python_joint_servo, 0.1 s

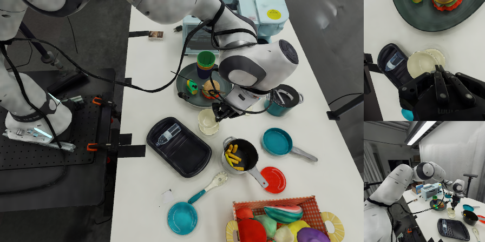R joints 12 47 -20 -85 15 111 80, 624 -50 92, -31 2 -95, 95 -4 -32, 4. Camera 459 -379 747, 4 45 -89, 100 -8 0
arm.servo_j([0.203, 0.817, -0.356, -1.485, 0.261, 1.946, 1.394])
arm.gripper.move(0.004)

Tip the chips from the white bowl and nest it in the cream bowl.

arm.servo_j([0.187, 0.890, -0.336, -1.462, 0.273, 2.016, 1.393])
arm.gripper.move(0.000)
